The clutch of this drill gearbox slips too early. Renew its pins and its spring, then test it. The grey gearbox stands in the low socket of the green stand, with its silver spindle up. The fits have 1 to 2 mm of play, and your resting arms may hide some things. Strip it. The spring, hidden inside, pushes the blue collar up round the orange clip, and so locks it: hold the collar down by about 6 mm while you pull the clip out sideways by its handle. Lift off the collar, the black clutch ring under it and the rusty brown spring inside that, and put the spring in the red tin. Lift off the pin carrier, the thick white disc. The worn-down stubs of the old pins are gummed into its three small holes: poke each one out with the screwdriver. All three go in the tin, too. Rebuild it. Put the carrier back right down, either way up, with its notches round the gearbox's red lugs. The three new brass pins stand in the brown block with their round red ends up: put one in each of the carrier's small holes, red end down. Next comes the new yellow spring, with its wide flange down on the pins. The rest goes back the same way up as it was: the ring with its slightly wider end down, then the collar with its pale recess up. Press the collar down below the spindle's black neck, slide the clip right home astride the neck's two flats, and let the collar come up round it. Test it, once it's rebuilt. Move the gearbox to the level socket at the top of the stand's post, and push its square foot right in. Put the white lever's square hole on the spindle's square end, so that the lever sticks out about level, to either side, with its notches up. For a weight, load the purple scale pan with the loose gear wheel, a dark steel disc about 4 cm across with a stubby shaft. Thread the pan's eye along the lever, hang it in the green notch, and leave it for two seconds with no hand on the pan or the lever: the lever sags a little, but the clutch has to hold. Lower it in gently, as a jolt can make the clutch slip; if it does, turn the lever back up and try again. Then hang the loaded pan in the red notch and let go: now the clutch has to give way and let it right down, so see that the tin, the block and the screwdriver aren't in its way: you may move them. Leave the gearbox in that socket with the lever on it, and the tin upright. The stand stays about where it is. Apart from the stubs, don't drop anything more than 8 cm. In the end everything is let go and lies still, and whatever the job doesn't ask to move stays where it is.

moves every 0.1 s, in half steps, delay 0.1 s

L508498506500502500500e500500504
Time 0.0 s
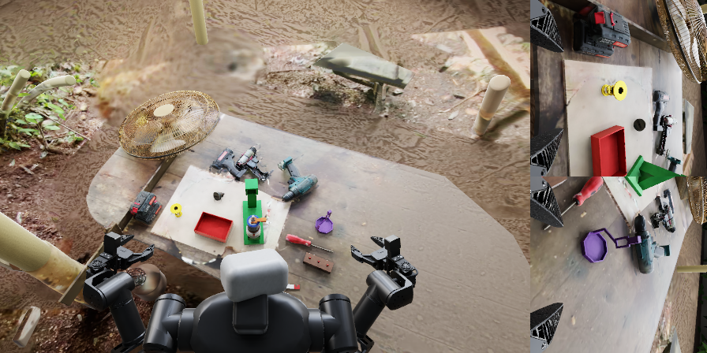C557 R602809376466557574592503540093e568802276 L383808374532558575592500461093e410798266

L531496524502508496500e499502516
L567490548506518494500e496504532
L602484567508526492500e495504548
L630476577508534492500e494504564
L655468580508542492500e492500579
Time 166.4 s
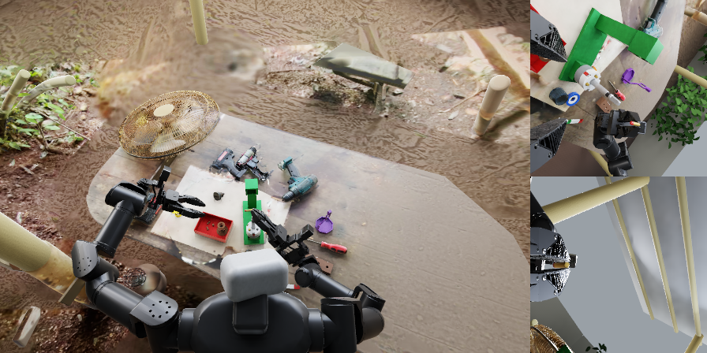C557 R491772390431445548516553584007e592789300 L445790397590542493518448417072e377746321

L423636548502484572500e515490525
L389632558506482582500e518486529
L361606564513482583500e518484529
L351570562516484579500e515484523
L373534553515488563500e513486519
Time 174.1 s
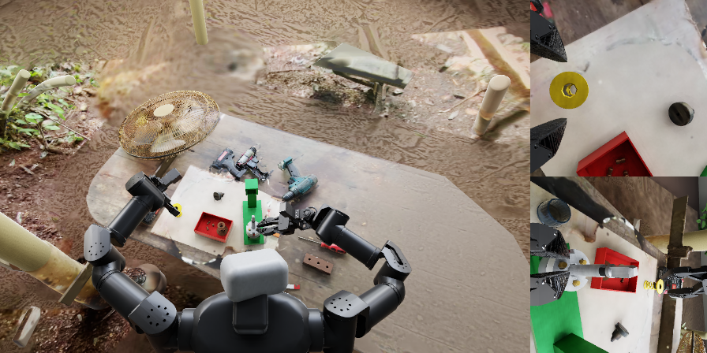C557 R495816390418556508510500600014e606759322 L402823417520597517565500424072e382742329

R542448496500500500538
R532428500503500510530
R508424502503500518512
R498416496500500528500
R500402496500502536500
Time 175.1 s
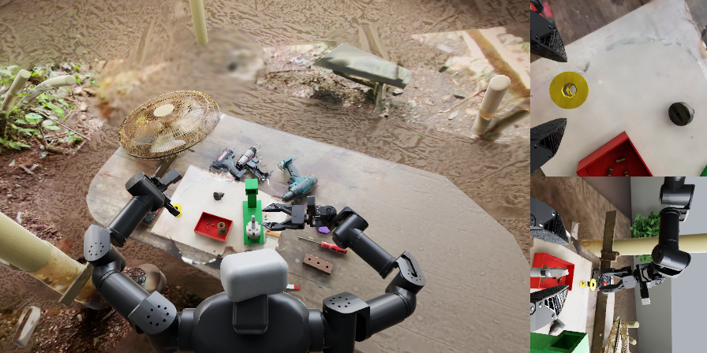C557 R500783388402516509509501600052e613759313 L402823417520597517565500424072e382742329

R502484502498502536500
R502482500500500536500
R502480502500500538500
R502480502498502538500
R502480502500502538500
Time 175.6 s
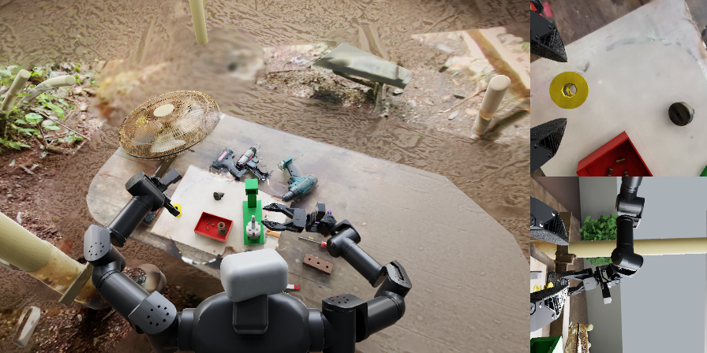C557 R500777388402481509509504600052e606770311 L402823417520597517565500424072e382742329

R502478502500502538500
R502480504500502538500
R502478504500500538500
R502478504500500538500
R502488504499502522500
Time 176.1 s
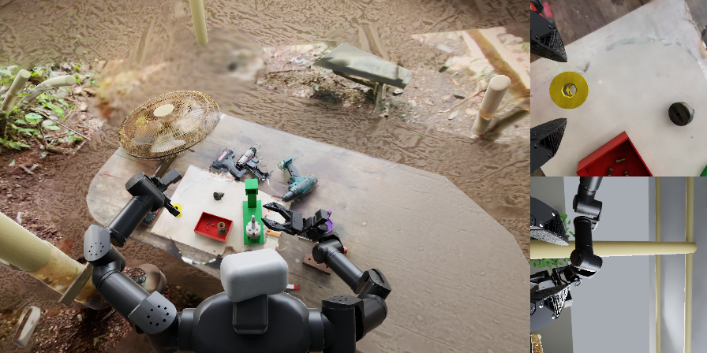C557 R500771388414449509507506600052e594782311 L402823417520597517565500424072e383742329

R500498502498502506500
R504498504
R502498502
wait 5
L500504500
L502506502
L502508502
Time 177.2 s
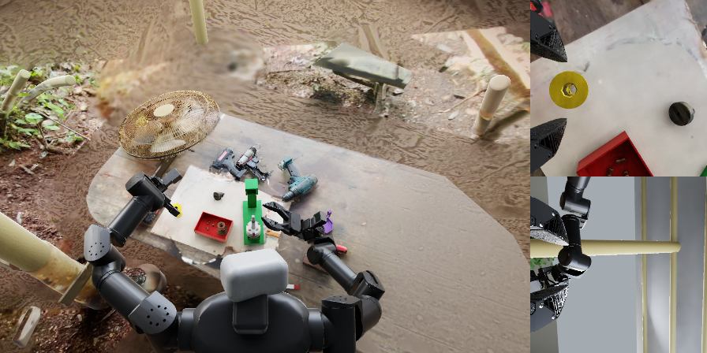C557 R500770388418444510507507600052e590785311 L402824417520597516565500424072e383742329

L502508504
L502510502
L502510502
L504510502
L504508504
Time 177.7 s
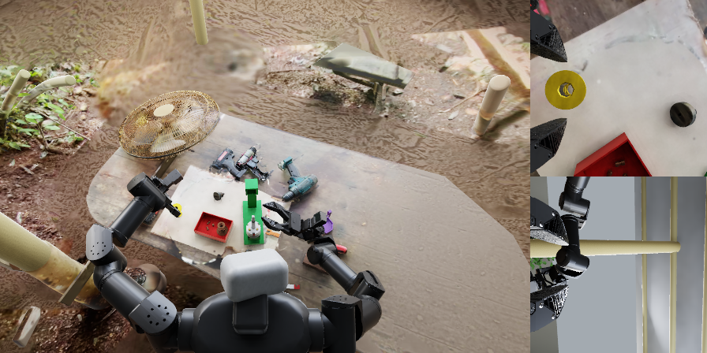C557 R500770388418444510507507600052e590785311 L403826417520597516565500424072e383743329

L504508502
L500506502
L500502500500500500460
L500500500500500500460
L500500500500500500460
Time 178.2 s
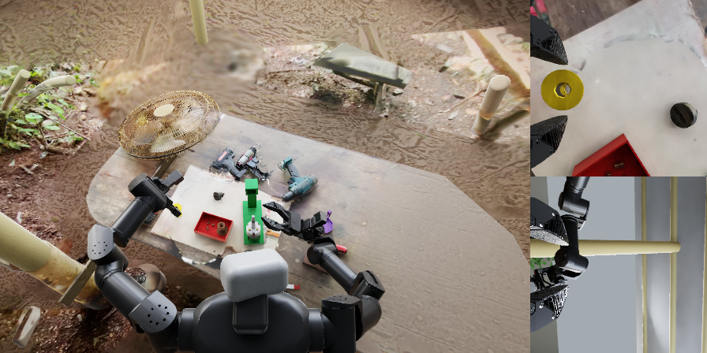C557 R500770388418444510507507600052e590785311 L403827418520597516565500424059e384744330

L500500500500500500460
L500500500500500500460
L500500500500500500460
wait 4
L500484500
L500470500
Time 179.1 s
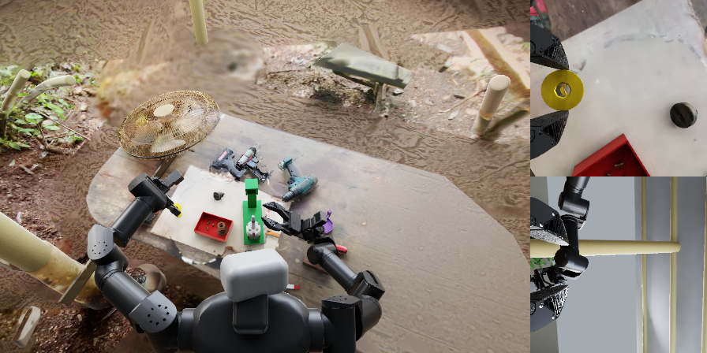C557 R500770388418444510507507600052e590785311 L403827418520597516565500424052e384743330

L498460502
L496460502
L520460495504502492490
L541460488507504484490
L563450479511508475490
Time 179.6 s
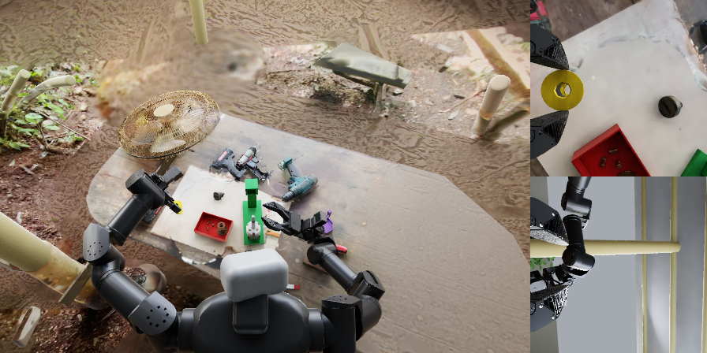C557 R500770388418444510507507600052e590785311 L407818417524596517564498423052e382740328

L579440472512510469490
L585434471512510467490
L583434473512510467490
L583436473512510467490
L581436472512508467490
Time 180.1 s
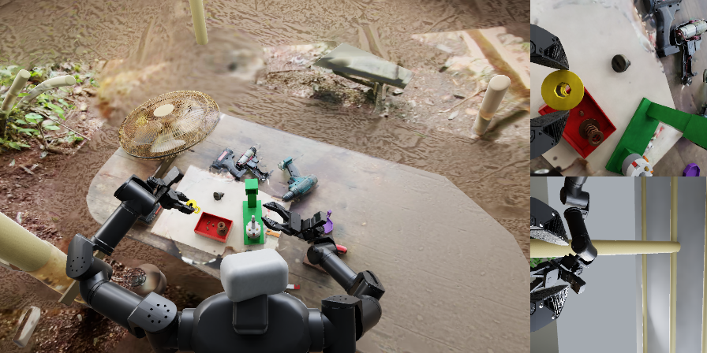C557 R500770388418444510507507600052e590785311 L428803410552583523555488417052e374740318

L583436471512508467490
L583438471512510467490
L582438469512510469490
L580440470512510469490
L582438469512510467490
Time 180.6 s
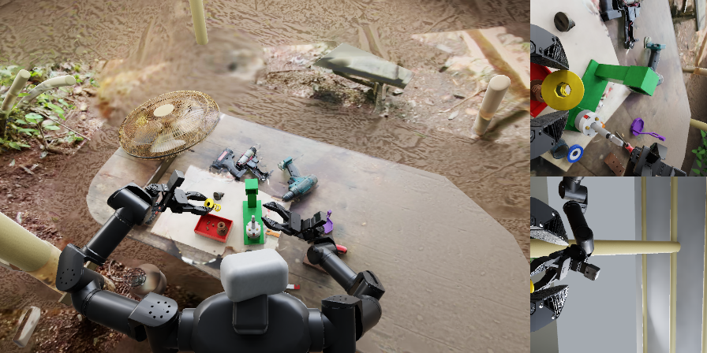C557 R500770388418444510507507600052e590785311 L451787403576561525543483411052e370741311

L582440469510510467490
L582442467510510467490
L584442469512510467490
L574452470510510467490
L569458472510510467490
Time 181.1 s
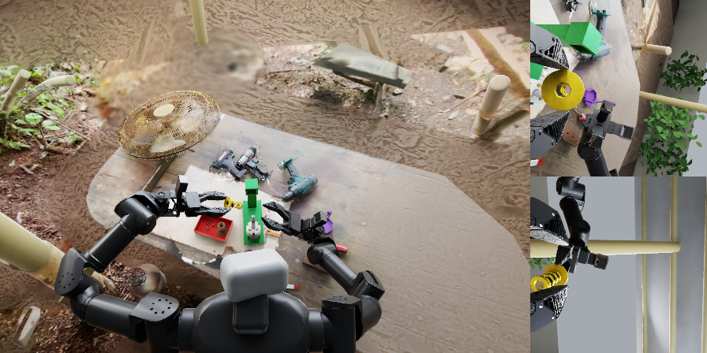C557 R500770388418444510507507600052e590785311 L472770396592532523529482406052e370743308

L547478481508510471490
L529492486509508473490
L516504493505506480490
L514510493505508476490
L512508495508508471490
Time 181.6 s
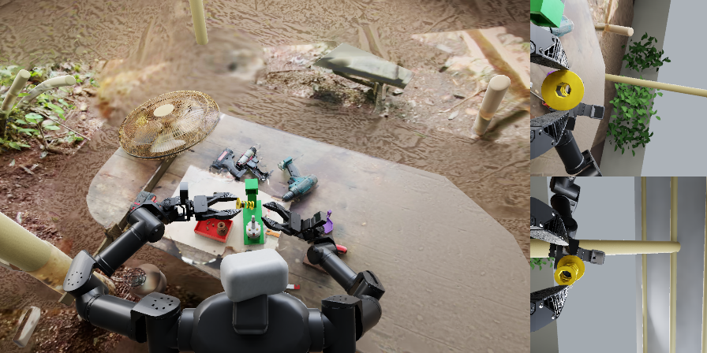C557 R500770388418444510507507600052e590785311 L481764392598506517517484403052e372750308

L508516498503504482490
L508512498503504484490
L508504496509508477490
L508510496507506480490
L508512500505504482490
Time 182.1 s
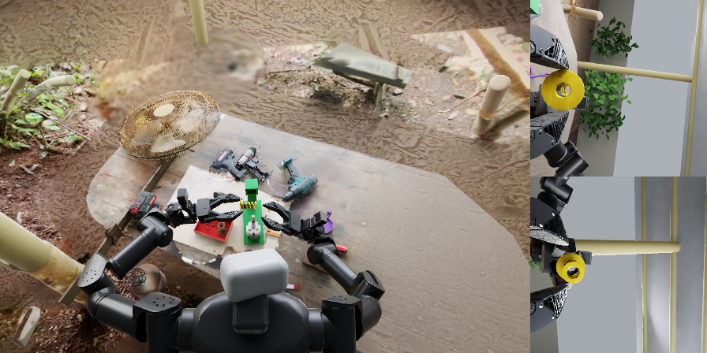C557 R500770388418444510507507600052e590785311 L484765391598486510509488401052e377760311

L508506498505506482490
L510508497505506480490
L506506500503504486490
L506506500503504486490
L506502500505504482490
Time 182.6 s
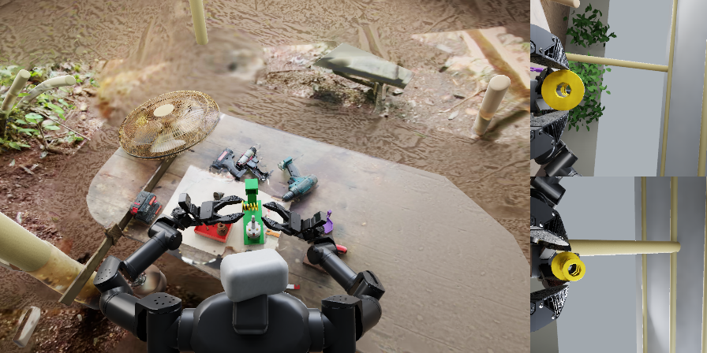C557 R500770388418444510507507600052e590785311 L485766390595470505502492400052e384769313

L510506497505506480490
L506504500503504486490
L504502502505504486490
L504502500507504482490
L510506499505504480490
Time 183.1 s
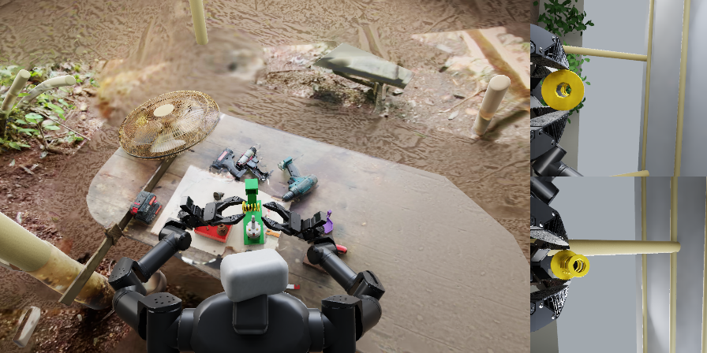C557 R500770388418444510507507600052e590785311 L487767389590456498497498400052e392776316

L506504500503504484490
L502500502502502492490
L500500504
hold
hold
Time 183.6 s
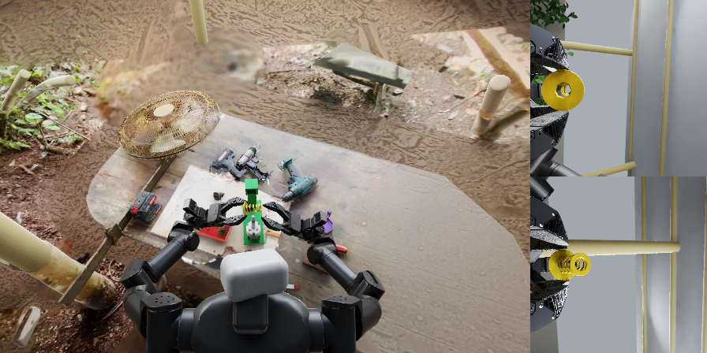C557 R500770388418444510507507600052e590785311 L488768389586449495494500400052e399781317

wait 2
R476480501
R452460505502502498500
R462466498502500500460
R484486495500498500460
R496502498500498500460
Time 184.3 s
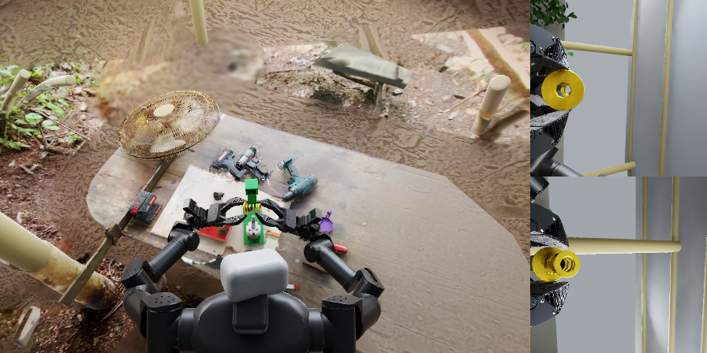C557 R495764389418444510509506599039e590785313 L488768389586448495494500400052e399781318

R496502498500498500468
R496502498500500500468
R498502498500500500468
hold
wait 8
L500500500500500500516
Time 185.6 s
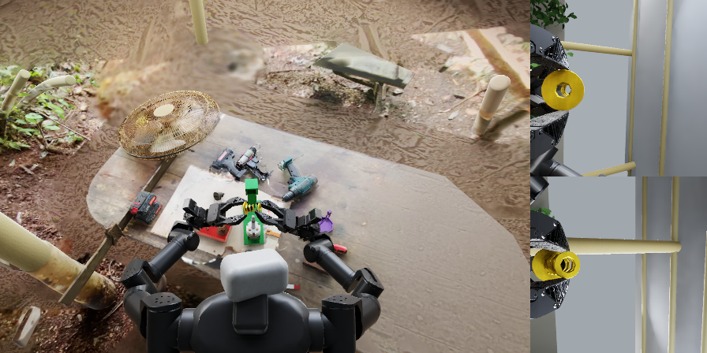C557 R495764389418444510508506599033e590785313 L488768389586449495494500400052e399781318

L500500500500500500516
L500500500500500500514
L498500500500500500507
hold
hold
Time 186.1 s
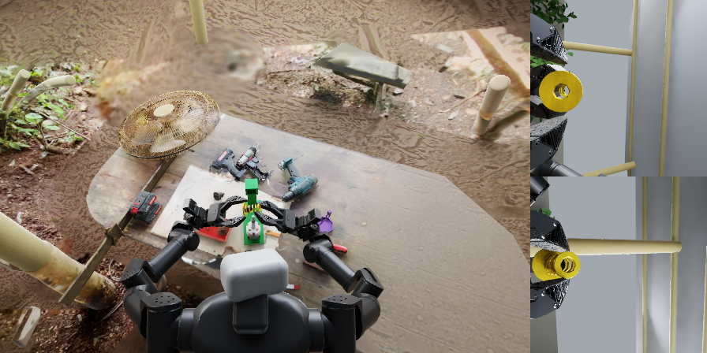C557 R494765389418444510508506599033e590785313 L488767389586448495494500400067e399781318

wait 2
L490506503
L478512503
L472518506
L478514503
L462482506499496514500
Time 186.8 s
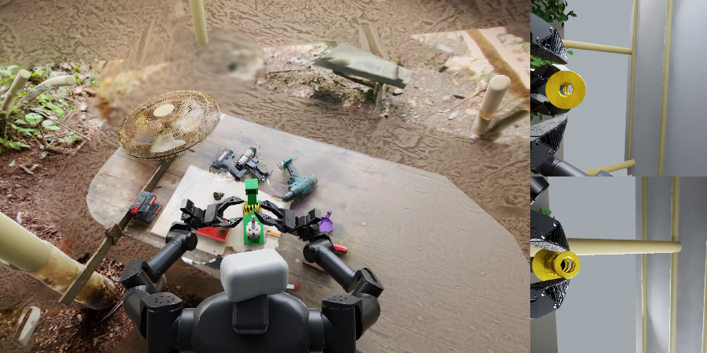C557 R494765389418444510508506599033e590785313 L485769389585448494494500400067e397779317

L442452507497494526500
L428432506502492532500
L432430502502494532500
L434432502502494532500
L432430504502494530500
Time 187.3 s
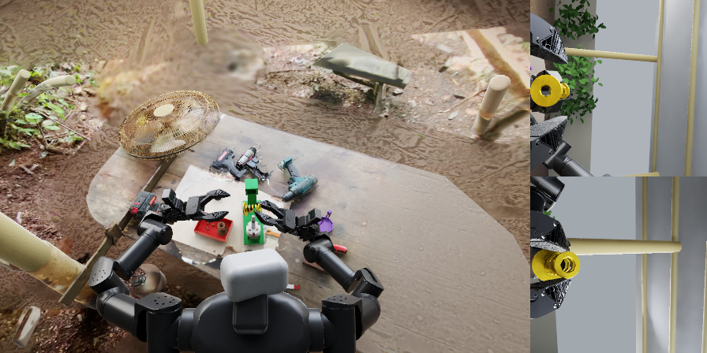C557 R494765389418444510508506599033e590785313 L471758390595469499498497400067e380765312

L458456502501496518500
L486480503502498506500
hold
hold
hold
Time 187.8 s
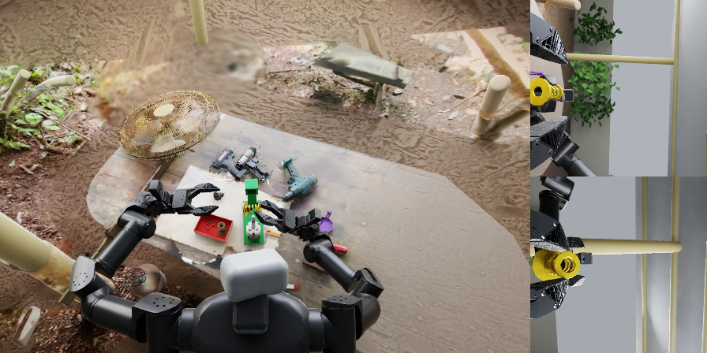C557 R494765389418444510508506599033e590785313 L464750391598479501501498400067e373755308

hold
L510516497496500504500e500502500
L533556488489500515500e500506496
L564608468482502529500e502510492
L583654447478502543500e501514488
L584686429481502551500e501518486
L572700418485500557500e501520484
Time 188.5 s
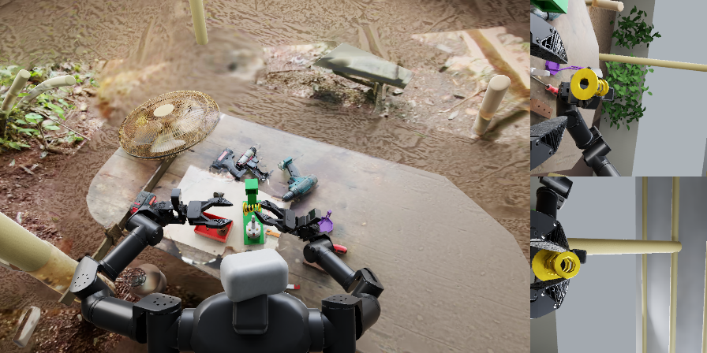C557 R494765389418444510508506599033e590785313 L477776385600506503504486401067e373757307

L553700413493496560500e501520482
L530678418503496558500e501520480
L510648431509496552500e501518482
L497612452514496543500e501514484
L494574466514496531500e501512486
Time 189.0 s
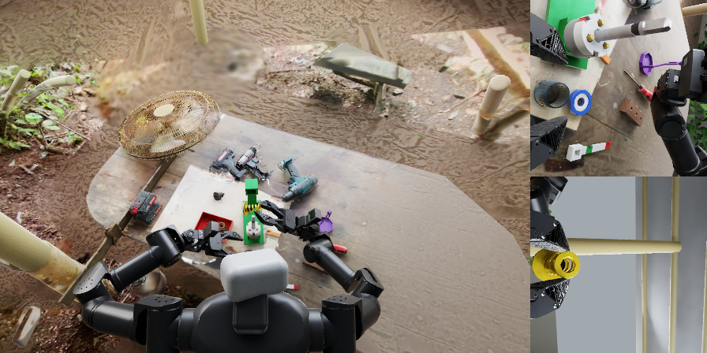C557 R494765389418444510508506599033e590785313 L484822368583555510516493402067e374761303

L497538480509498518500e499508490
L501512488504500506500e500502496
hold
hold
hold
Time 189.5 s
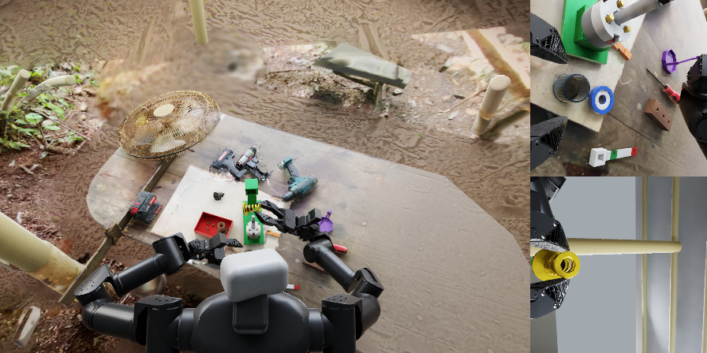C557 R494765389418444510508506599033e590785313 L484829365576563515518501402067e374762301

hold
R498504500499498490490
R496506502501496480490
R496506500504494472490
R492508500504492466490
R494510500504492464490
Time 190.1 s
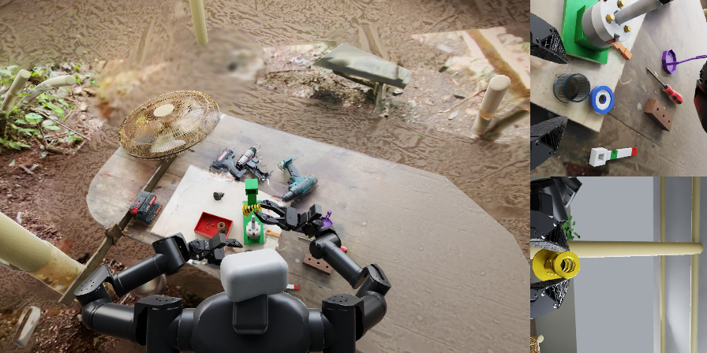C557 R494767389410458507506505600033e595779314 L484829365576563515518501402067e374762301

R494506500506492464490
R494508500506492464490
R494506500506492464490
R494508500504492464490
R494506502506492464490
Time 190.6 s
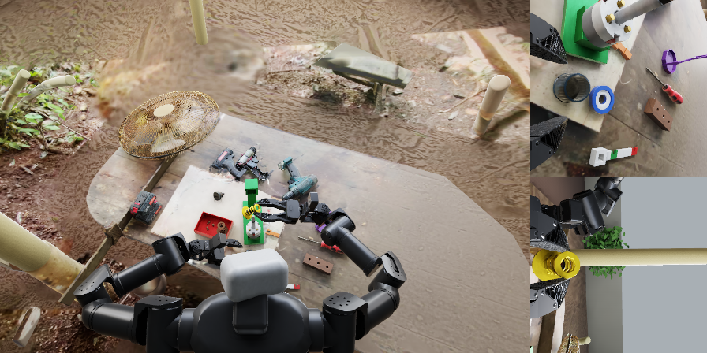C557 R492771390401490500500501600033e604767319 L484829365576563515518501402067e374762301

R494506502506492464490
R494506502506492466490
R496502500505494478490
R496502498503494480490
R496510498503494474490
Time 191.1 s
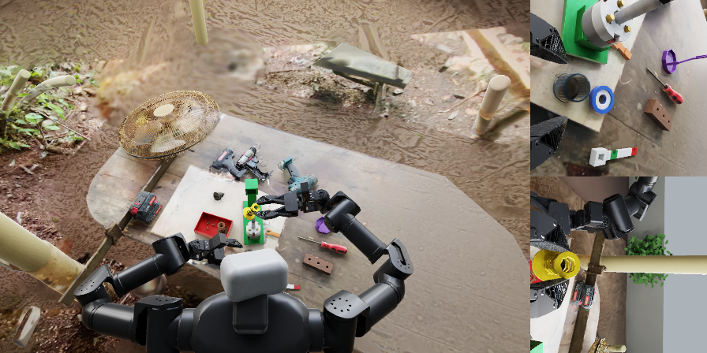C557 R492773391402518494494498600033e606757325 L484829365576563515518501402067e374762301

R494502500505494478490
R492502500505494478490
R494510498503494474490
R494502498503494478490
R494504500503494478490
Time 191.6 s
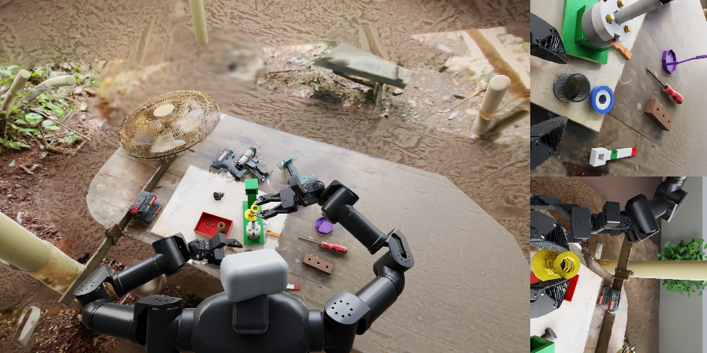C557 R491775391408539490489499599033e604750330 L484829365576563515518501402067e374762301

R494508500503492474490
R492504500505494476490
R494504502505494476490
R496508500503494474490
R494506500503494478490
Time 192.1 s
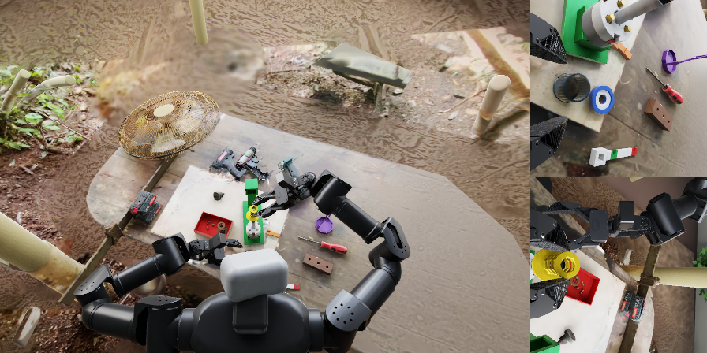C557 R491777391420558487484500599033e600743336 L484829365576563515518501402067e374762301

R496502502503496488490
hold
hold
hold
hold
hold
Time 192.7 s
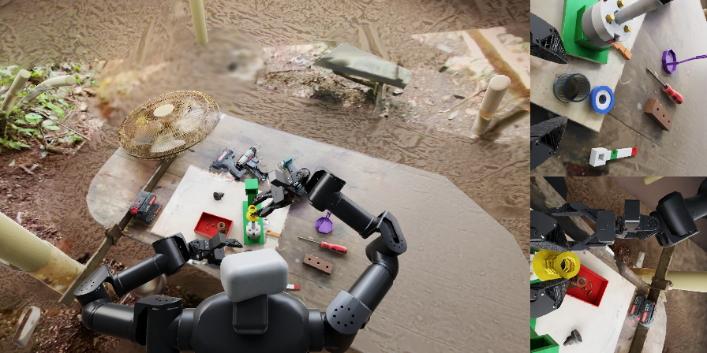C557 R490778391425564486482500598033e597740339 L484829365576563515518501402067e374762301

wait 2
R500502502
R502504504502500502490
R500514502
R502526500
R502532498
R502532500
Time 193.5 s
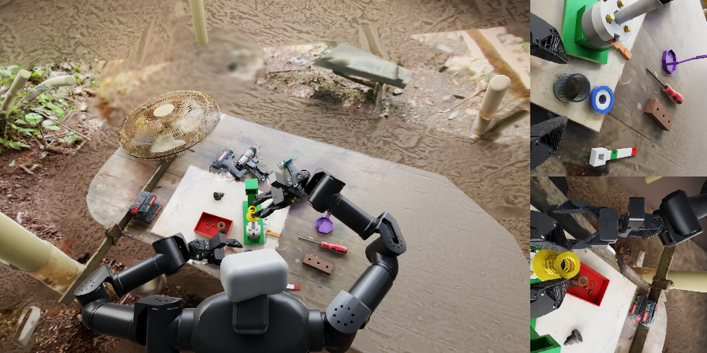C557 R490781392424564487481499598033e597742339 L484829365576563515518501402067e374762301

R502532502
R500532500
R500532500
R500532500
R500532500
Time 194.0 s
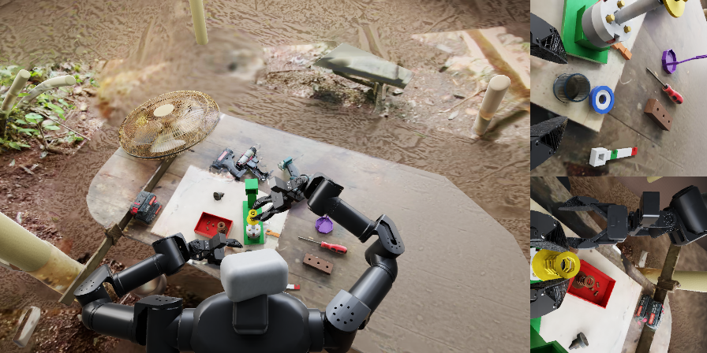C557 R490788392424564487481499598033e597745338 L484829365576563515518501402067e374762301

R500530500
R500520500
R500518500
R500520500
R500520500
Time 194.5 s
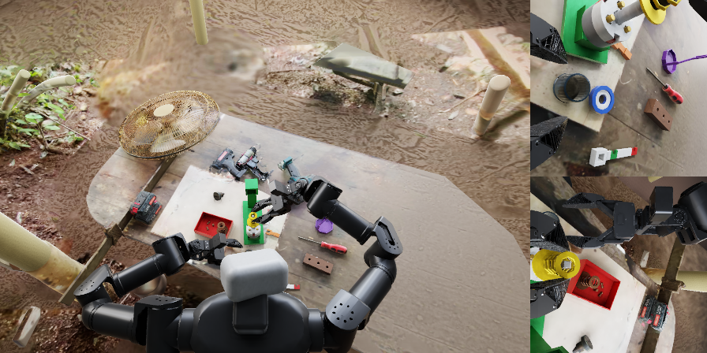C557 R490794392424564487481499598033e597747338 L484829365576563515518501402067e374762301

R500520500
R498518500
R500518500
R500514500
R500514500
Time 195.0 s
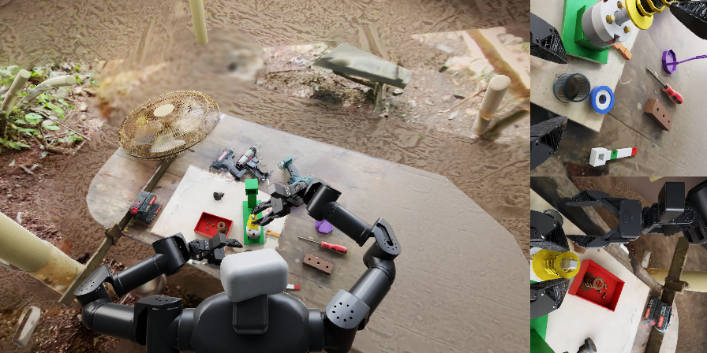C557 R490798392424564487481499598033e597749337 L484829365576563515518501402067e374762301

R500512500
R500512500
R498510500
R498512500
R500510500
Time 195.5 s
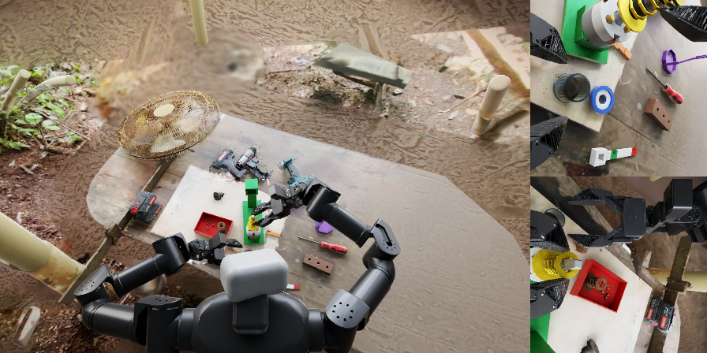C557 R490801392424564487482499598033e596750337 L484829365576563515518501402067e374762301

R500508500
R500506500
R500508500
R500510500
R498512500
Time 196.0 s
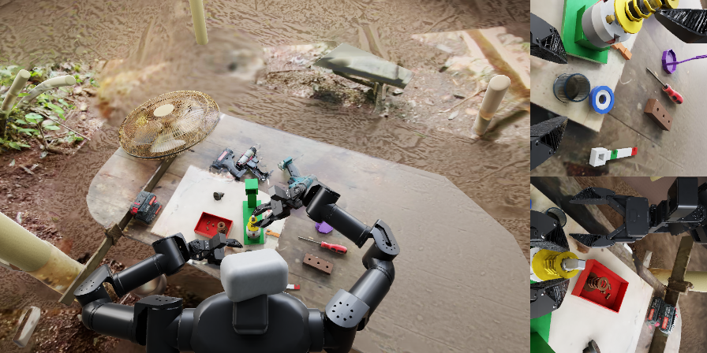C557 R490803392424564487481499598033e596751337 L484829365576563515518501402067e374762301

R498512500
R500510500
R500508500
R500504500
R500502500
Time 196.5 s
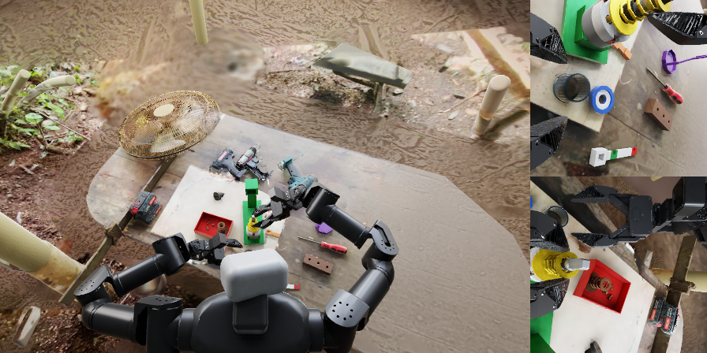C557 R490805392424564487482499598033e596752337 L484829365576563515518501402067e374762301

R498502500
R498502500
R500502500
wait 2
R500500500500500500518
R500500500500500500518
R500500502500500500516
R500500502500500500507
hold
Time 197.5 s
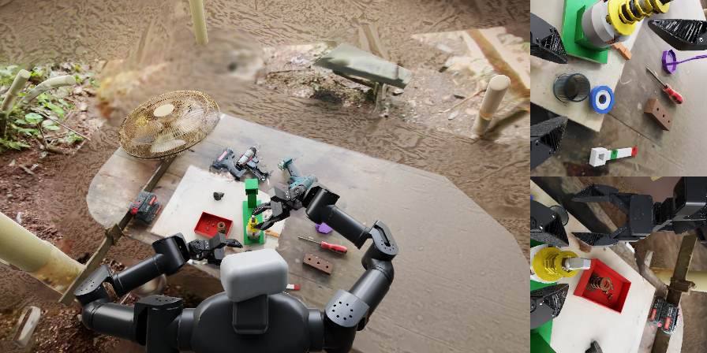C557 R490805392424564487482499598049e596752337 L484829365576563515518501402067e374762301

hold
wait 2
R512478501
R526458505
R534444508
R532442508
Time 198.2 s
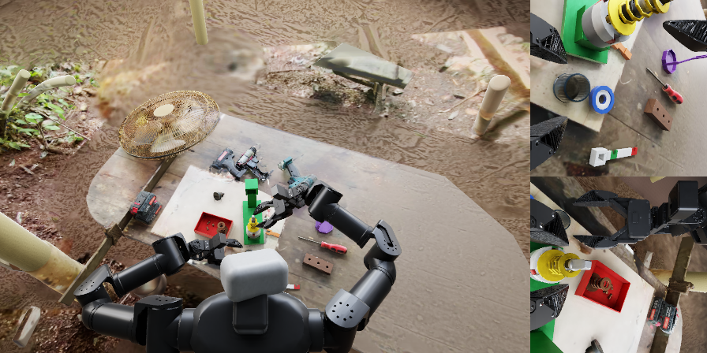C557 R494800392425564486481499598050e598750336 L484829365576563515518501402067e374762301

R528450506500502500487
R524456507500502500487
R512476503500500500489
R504490502
hold
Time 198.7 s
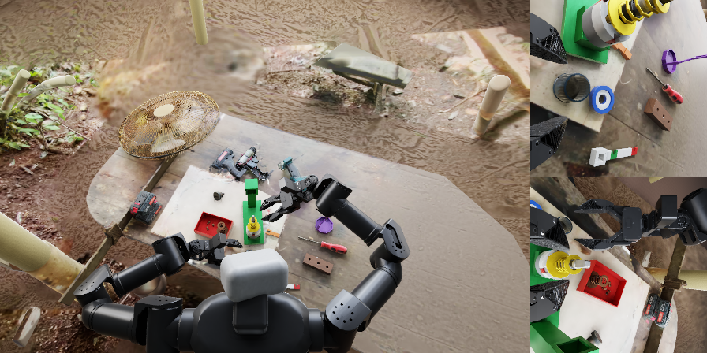C557 R499791394425564487482499598037e601745335 L484829365576563515518501402067e374762301

hold
hold
R502508502500504502500e506506494
R508536506500514504500e515522479
R520574507498526506500e526540461
R534606502496534506500e535552442
